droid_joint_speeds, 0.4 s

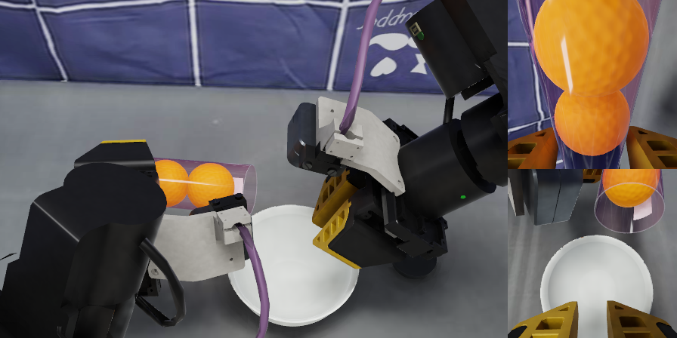R joints 32 102 70 -32 -36 -45, 294 -12 107, 0 69 -72, 100 -5 -5, 15. L joints -41 82 29 23 -31 67, 335 139 110, 90 -9 -42, -43 -7 -90, 41. Camera 7 49 583, 59 -1 -81, -1 -100 0

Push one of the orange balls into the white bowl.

[0.00, 0.00, 0.00, -0.01, 0.00, 0.00, 0.84, 0.00, 0.00, 0.01, -0.02, -0.02, 0.00, 1.00]
